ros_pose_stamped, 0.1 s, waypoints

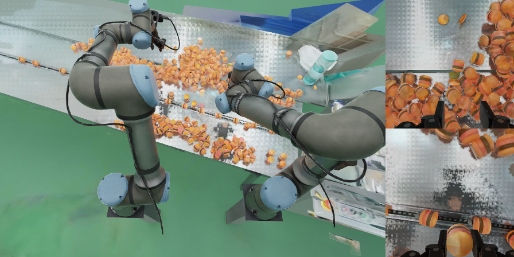R 448 -174 85, -1 0 -100, -15 -99 0, 31. L 751 221 183, 29 -9 -95, -30 -95 0, 43. Camera -163 15 999, 47 0 -88, 2 -100 1
right_pose: {position: {x: 0.4481, y: -0.1740, z: 0.0846}, orientation: {x: -0.997, y: 0.076, z: 0.003, w: 0.001}}
right_gripper: {position: 0.0314}
left_pose: {position: {x: 0.7508, y: 0.2213, z: 0.1835}, orientation: {x: 0.976, y: -0.149, z: 0.154, w: 0.023}}
left_gripper: {position: 0.0434}

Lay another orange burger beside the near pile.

right_pose: {position: {x: 0.4211, y: -0.2114, z: 0.0848}, orientation: {x: -0.999, y: 0.054, z: 0.000, w: 0.003}}
right_gripper: {position: 0.0000}
left_pose: {position: {x: 0.7508, y: 0.2211, z: 0.1834}, orientation: {x: 0.976, y: -0.150, z: 0.153, w: 0.023}}
left_gripper: {position: 0.0437}
